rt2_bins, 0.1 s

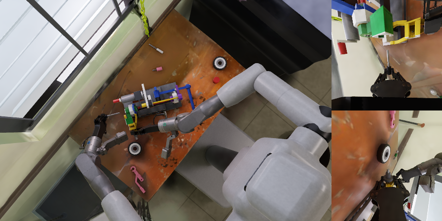R 457 165 48, 58 65 -49, 17 50 85, 34. L 608 204 63, 39 -61 -69, -57 42 -70, 16. Camera 368 78 1330, 3 -6 -100, -78 -62 1

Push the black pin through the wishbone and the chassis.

0 129 127 128 126 129 128 255 128 128 128 128 128 128 255
